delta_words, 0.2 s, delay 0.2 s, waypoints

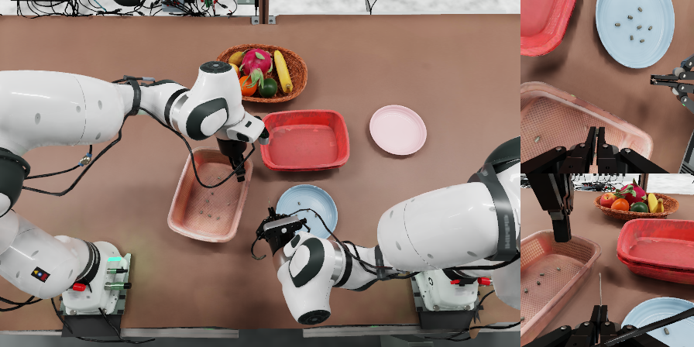R 31 934 225, -22 57 79, 96 -1 27, 4. L -61 893 323, 11 92 -38, 27 -40 -88, 6. Camera 1049, 0 94 35, 100 0 0

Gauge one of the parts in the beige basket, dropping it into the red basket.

R near 1 tipaway 0 close 4 L right 53 up 27 near 36 tipnear 7 cw 1 tipright 2 close 6
